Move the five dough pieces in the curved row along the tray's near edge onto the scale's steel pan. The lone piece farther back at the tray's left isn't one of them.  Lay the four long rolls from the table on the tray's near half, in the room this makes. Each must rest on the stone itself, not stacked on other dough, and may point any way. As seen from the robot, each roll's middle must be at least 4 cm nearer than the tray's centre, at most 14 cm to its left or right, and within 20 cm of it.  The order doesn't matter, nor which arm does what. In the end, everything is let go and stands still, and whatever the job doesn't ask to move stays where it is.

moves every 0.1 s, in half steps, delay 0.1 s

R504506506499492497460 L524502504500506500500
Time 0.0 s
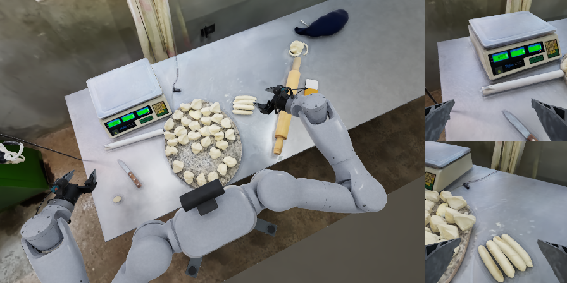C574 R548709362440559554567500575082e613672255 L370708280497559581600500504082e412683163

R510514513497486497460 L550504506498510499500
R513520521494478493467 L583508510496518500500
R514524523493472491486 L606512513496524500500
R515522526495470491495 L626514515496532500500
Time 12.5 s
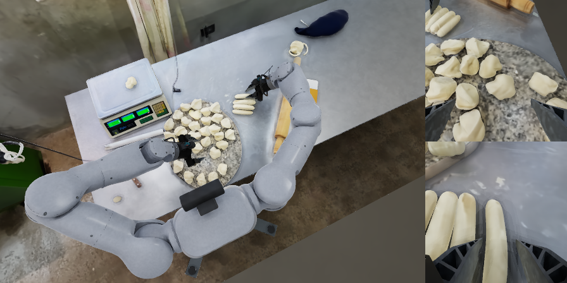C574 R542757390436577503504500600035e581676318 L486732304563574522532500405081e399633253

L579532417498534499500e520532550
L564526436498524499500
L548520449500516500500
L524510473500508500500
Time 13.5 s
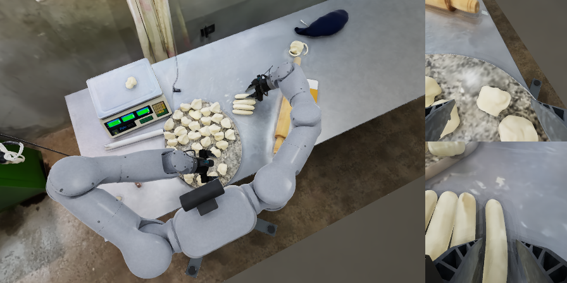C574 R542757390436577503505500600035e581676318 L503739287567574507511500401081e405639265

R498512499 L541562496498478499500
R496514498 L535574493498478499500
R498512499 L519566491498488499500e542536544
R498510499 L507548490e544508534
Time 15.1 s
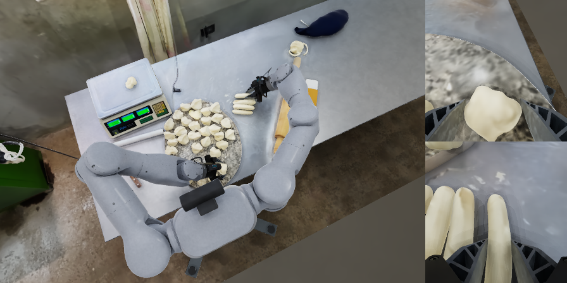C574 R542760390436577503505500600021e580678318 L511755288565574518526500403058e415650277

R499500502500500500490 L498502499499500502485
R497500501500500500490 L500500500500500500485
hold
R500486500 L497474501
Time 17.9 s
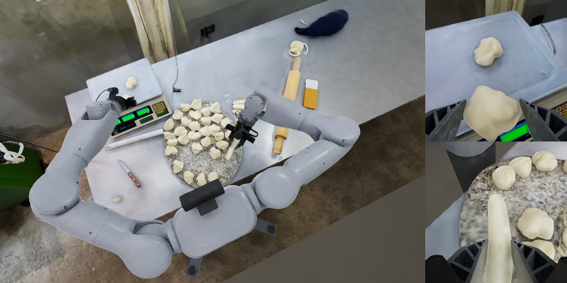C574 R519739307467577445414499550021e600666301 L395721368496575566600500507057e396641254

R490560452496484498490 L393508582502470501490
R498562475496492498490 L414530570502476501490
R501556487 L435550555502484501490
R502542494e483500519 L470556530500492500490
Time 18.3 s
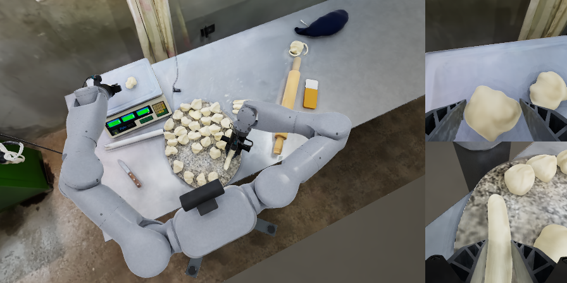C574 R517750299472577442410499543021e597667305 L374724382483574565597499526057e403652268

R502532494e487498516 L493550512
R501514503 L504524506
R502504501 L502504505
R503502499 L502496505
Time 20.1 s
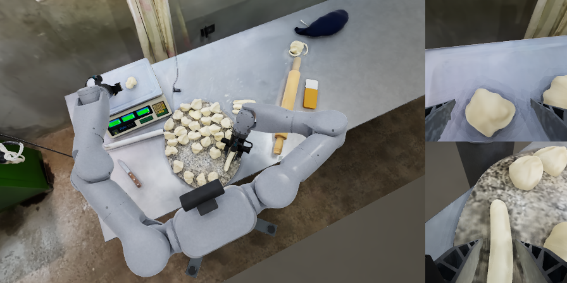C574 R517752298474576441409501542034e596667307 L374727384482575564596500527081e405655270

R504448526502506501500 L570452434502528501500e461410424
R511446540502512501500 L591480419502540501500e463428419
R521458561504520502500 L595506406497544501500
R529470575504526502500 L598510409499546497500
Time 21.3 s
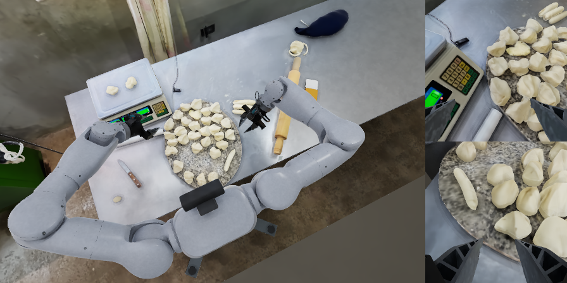C574 R533739334448576462441500581034e603665297 L431725334546575548572501431081e391636238

R535498580501536498500 L596512413499556497500
R533498581503536499500 L596514413498556499500e499508508
R533498580502534501500 L596516413500556500500e502508516
R533500580500534500500 L603512412499556497500
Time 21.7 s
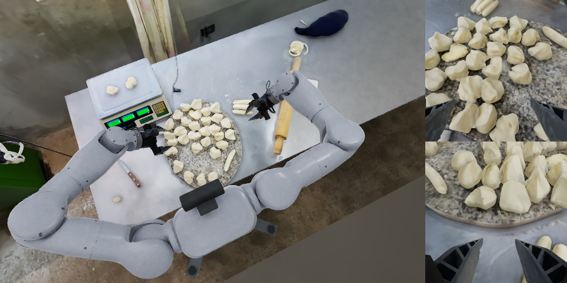C574 R540739351440577476463500593034e603665298 L450727317561575526538501408081e391635239

R533504580500532500500 L601516411498554499500
R534506578500530500500 L601516411500554500500
R533508571501528498500 L599522407498552499500
R529508565499524497500 L599528407498550499500e523516558
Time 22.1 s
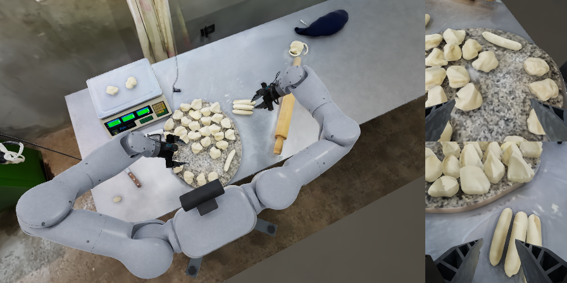C574 R547739367436576491486500599034e600665301 L470731299567574501500501400081e394635246

R523508553498518499500 L590530417498542499500e523522558
R519510547500516500500 L582528426498536499500
R515510537500512500500 L561526444500528500500
R513508530500508500500 L547520457500520500500
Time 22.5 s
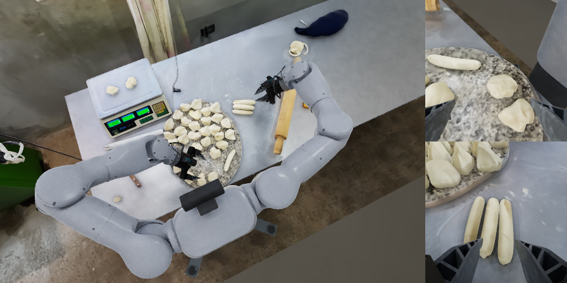C574 R551741377435576500499500600034e597665305 L487736283564575482472500404081e399638257

R506504516 L525510476500510500500
R501502503 L510502491
hold
hold
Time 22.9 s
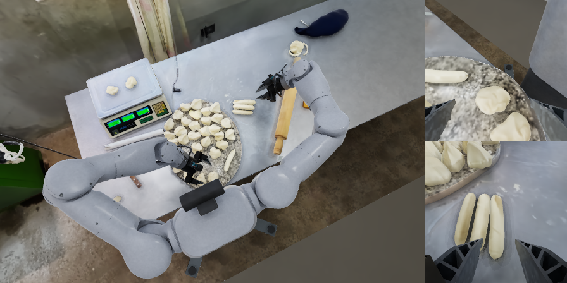C574 R553741380435576501502500600034e595666307 L491738279563574477466500406081e402639262

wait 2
R473522502500498500500 L510510498500498500500
R449544502 L518520493500494500500
R441564496498494499500 L528530486498492499500
R448572495498494499500 L530538485498492499500
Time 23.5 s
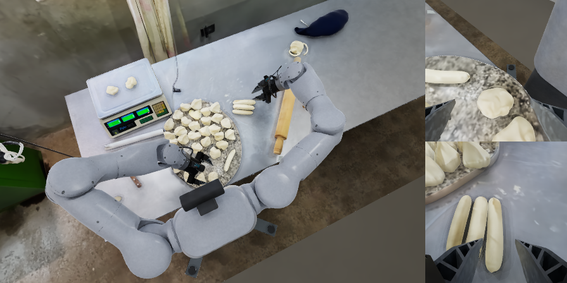C574 R547747381435576501501499600034e593667310 L494741279563575480469501405081e403641263

R471562496 L526544485498492499500
R491546496 L518548488498494499500
R500524500 L508546491e525514528
R498510499 L502540496e528504527
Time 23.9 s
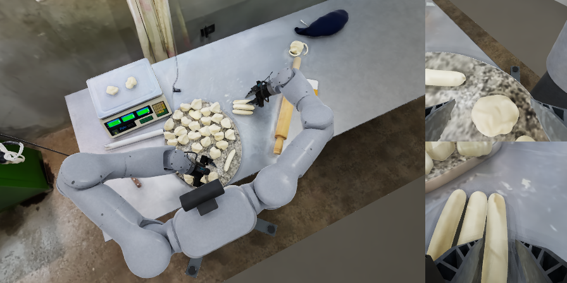C574 R542757381436577499499500600034e588671314 L499750277565574483474501403081e405646268

R497502512 L496530498
R499500523 L498522499
R496502514 L500512500
R496504498 L500504500e521482511
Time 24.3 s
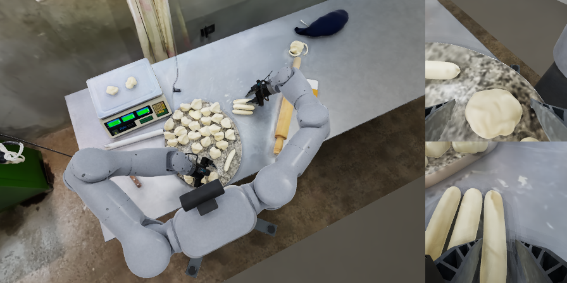C574 R542758383436577499499500600034e586672315 L499755277565574483474500403081e409648272

R498510495 Le525476513
R502514496 L496502500
R500510500
R498504499
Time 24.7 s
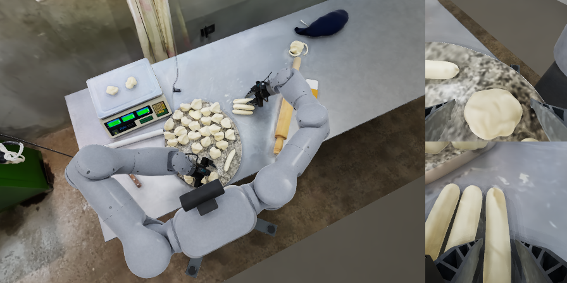C574 R542760382436577499499500600034e586673315 L499755277565574483474500403081e411645273

hold
hold
R499500502500500500479 L498500499500500500460
R499500502500500500479 L500500500500500500460
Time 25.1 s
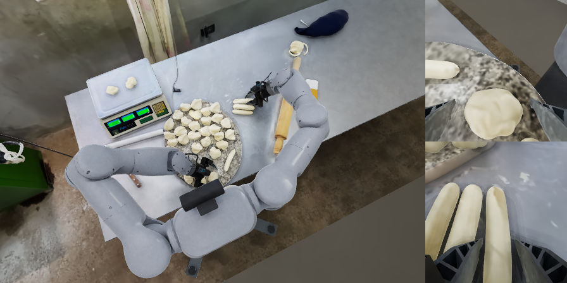C574 R542760382436577499499500600030e585673316 L499755277565574483474500403074e411645273

R498500499500498500488 L500500500500500500474
R498500499500498500491 L500500500500500500483e509490504
R500500500500500500492 L500500500500500500484e509492504
R500500500500500500492 L498500499499500502484
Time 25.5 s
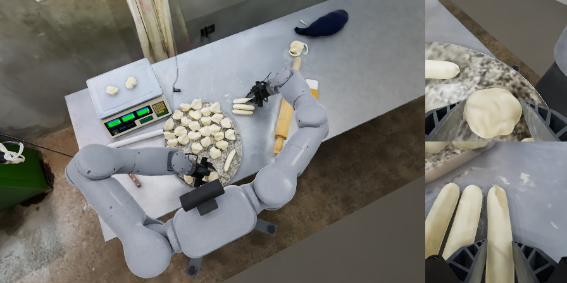C574 R542760382436577499499500600022e585673316 L499755277565574483474500403057e412644273

R500480500 L498476504
R500460500 L498452506
R498428499502498501490 L485424524503490499490
R496410498502496501490 L473408536503482499490
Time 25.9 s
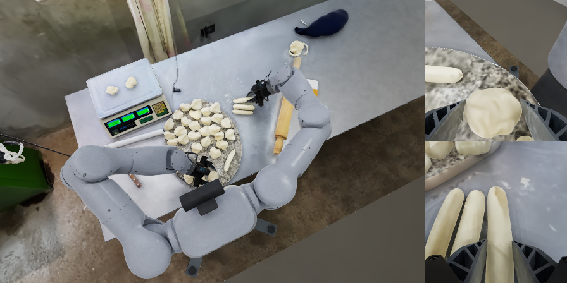C574 R542756381437577498498501600022e587670314 L498749278565574483475499403057e411640270

R481410468503484503490 L449416567502468501490
R467422436503474503490 L432432593502458501490
R456452409501470503490 L419456609503450499490e449492430
R452476399503468503490 L414472613503446499490e454510441
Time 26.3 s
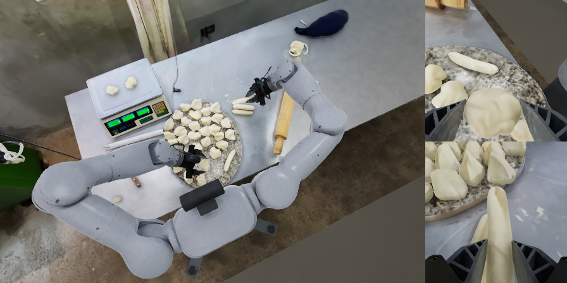C574 R537741371438577489484501599021e594665308 L487734292567574499499499400057e403630257

R450490389501464503490 L413478611502444501490
R451492390501462503490 L415478612502442501490
R451492390499460502490 L413478611503442499490
R451494390499460502490 L411478610502440501490
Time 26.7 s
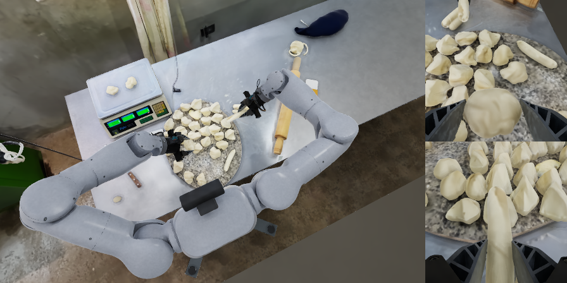C574 R528740349442577474459500591021e599664302 L470730314562575525539499408057e397632248

R450494389499460502490 L411478610502440501490e484518487
R450494387500458500490 L416476610503442499490e487520494
R450494387500458500490 L417478608501440498490
R450496387499460502490 L417478608502442501490
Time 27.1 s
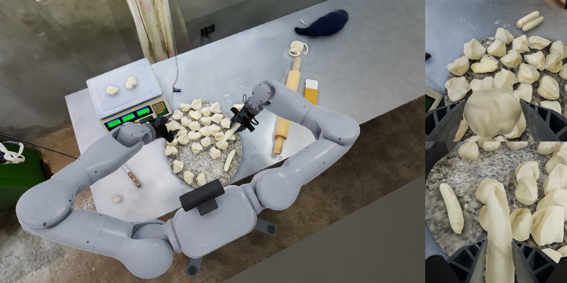C574 R518739326452577458435500576021e600664302 L452726336545575549575499434057e394635246

R450496387500460500490 L419478609502444501490
R451498385500460500490 L417480608502444501490
R451498385499462502490 L417482608502448501490e519522547
R453498386500464500490 L419484609502450501490e524526556
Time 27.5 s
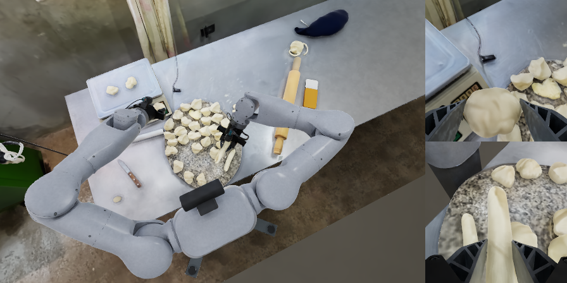C574 R508738304465577447417500555021e596664307 L434721358520574564595500470057e397637253

R458522395500466500490 L419496609502452501490
R462544405500468500490 L421508608499456502490
R479564437496480498490 L437534586499466502490
R492572468496490498490 L456550568502476501490
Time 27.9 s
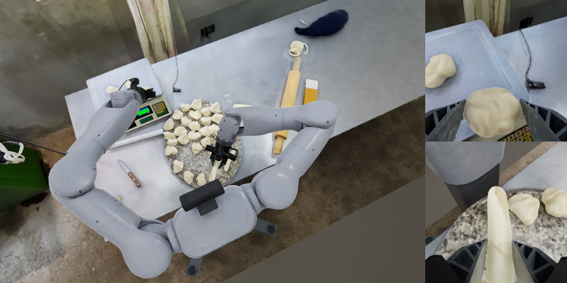C574 R500744285476577441407499536021e586665315 L417722379498575566600500503057e403643265

R500560489 L476556535500488500490
R501542492 L494546515
R502522496 L500524504
R501508498 L501508503e510494507
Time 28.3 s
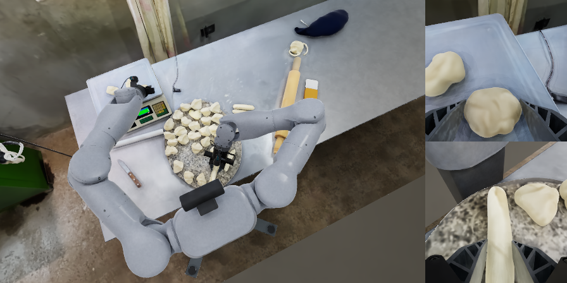C574 R499755283478577440406500534021e581669319 L412732385493575566599500511057e408651272

L500498504e510490507
L500496504
L500496504
L501496503
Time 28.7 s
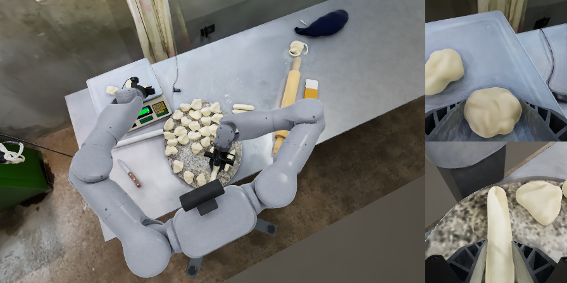C574 R499755283478576439406500534021e581669319 L412732385493575566599500511057e409650272

hold
hold
hold
R500498500500500500514 L500500500500500500526
R500498500500500500514 L500500500500500500526
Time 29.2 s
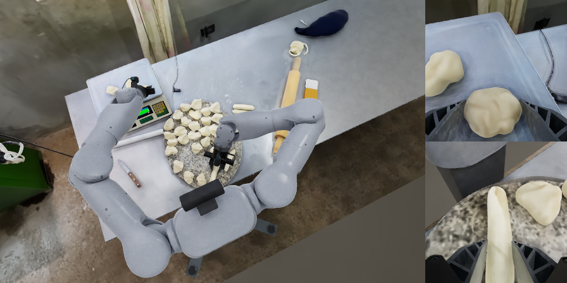C574 R499755283478576439406500534023e581669319 L412732386493575566599500511060e409650272

R500482500500500500510 L502478496500500500518
R500466500 L506456492
R505446513502502501500 L518438468502508501500e487440468
R509434524502504501500 L530432445502514501500e478430449
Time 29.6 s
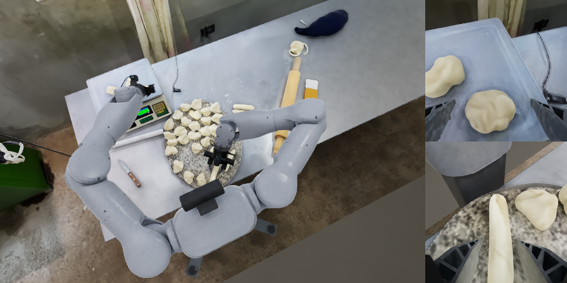C574 R499751282479576439406501534034e583668318 L414726384493574566600500510081e408646270

R523440553504518502500 L544458417500530500500
R539452577504528502500 L557484398500542500500
R549472595502536501500 L560510384498548499500
R550488602502540501500 L562514385499550497500
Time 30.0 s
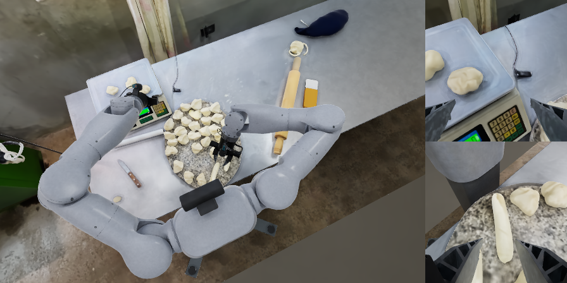C574 R505740293471576442411500545034e593664310 L425720367509574566599501485081e401635257

R552496601500544500500 L560518386499552497500
R552496601500546500500 L561516389498554499500
R554498602502546501500 L560516391498554499500e468512443
R555498600502546501500 L558516394501554498500e471516451
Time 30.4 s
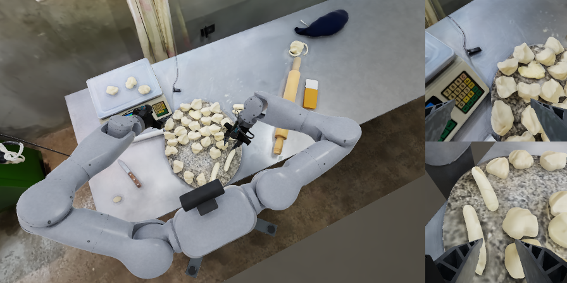C574 R515739313455576453428500570034e602665299 L438723344535575557585501447081e395633245

R556498598501546498500 L558516396499554497500
R556496598501548498500 L558516396498554499500
R555496600502548501500 L558516396498554499500
R557498601502546501500 L558518394498554499500
